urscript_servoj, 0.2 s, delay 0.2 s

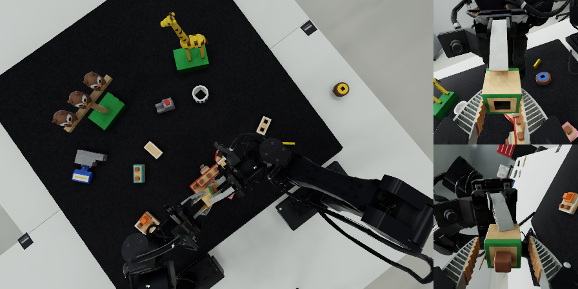R joints 27 86 29 56 -68 68, 221 11 241, -7 100 0, 35 3 -94, 52. L joints -16 62 32 7 62 45, 221 40 240, 14 -97 -20, -92 -5 -38, 31. Camera 294 -49 833, 5 -3 -100, -57 -82 0
servoj([0.4675, 1.4954, 0.4981, 0.9721, -1.1942, 1.1795]) # right
rq_move(109) # right
servoj([-0.2867, 1.0776, 0.5520, 0.1140, 1.0866, 0.7780]) # left
rq_move(168) # left

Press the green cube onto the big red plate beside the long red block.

servoj([0.4679, 1.4968, 0.4983, 0.9755, -1.1944, 1.1815]) # right
rq_move(223) # right
servoj([-0.2867, 1.0777, 0.5518, 0.1127, 1.0854, 0.7781]) # left
rq_move(227) # left
